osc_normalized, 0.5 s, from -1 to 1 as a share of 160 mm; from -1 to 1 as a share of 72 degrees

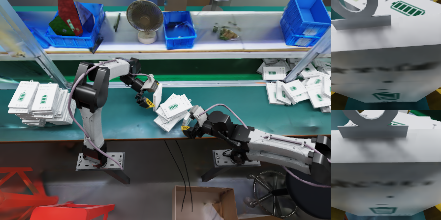R 154 -93 83, 53 68 -50, 79 -62 1, 77. L 280 57 83, -35 -78 -52, -91 41 1, 80. Camera -194 40 843, 47 -3 -88, -3 -100 2

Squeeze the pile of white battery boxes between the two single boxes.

[0.001, -0.003, -0.015, -0.008, 0.000, 0.003, -0.28, 0.001, -0.003, 0.001, -0.003, 0.003, -0.003, -0.28]
